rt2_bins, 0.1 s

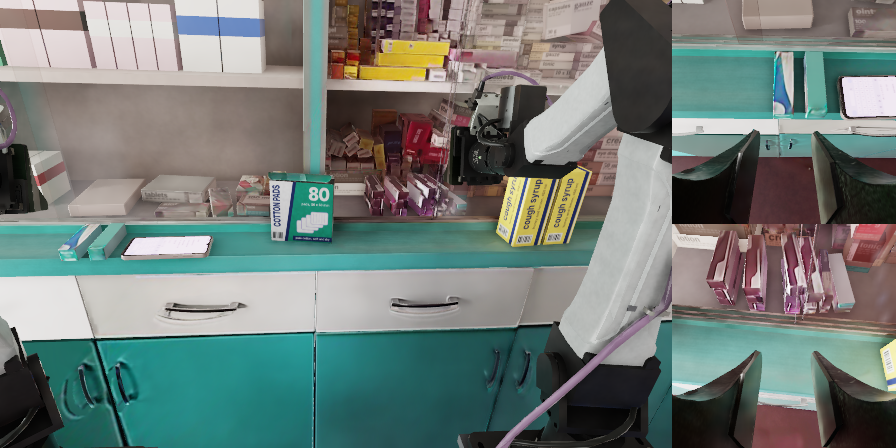R 473 -286 155, 95 12 -28, 12 -99 -1, 40. L 381 459 132, 93 0 -36, 1 -100 1, 42. Camera -250 8 406, 89 -8 -44, -7 -100 3

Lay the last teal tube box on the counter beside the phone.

1 128 128 128 128 128 128 139 128 128 128 128 128 128 133
